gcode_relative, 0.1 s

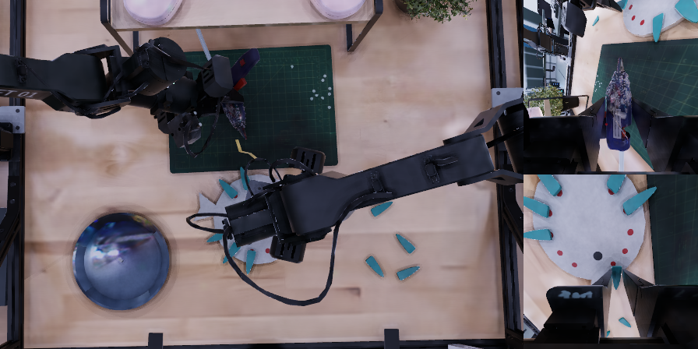R -119 -59 34, -1 1 -100, 97 -24 -1, 14. L 48 47 75, -4 -75 -66, -27 64 -72, 33. Camera -115 -5 844, 6 0 -100, -2 -100 0

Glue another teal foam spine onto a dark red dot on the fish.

T1 G91 G1 X0.3 Y0.9 Z-0.2 A0.0 B-0.2 C9.0 S8.3
T2 G91 G1 X0.0 Y0.0 Z0.0 A0.0 B0.0 C0.0 S0.0
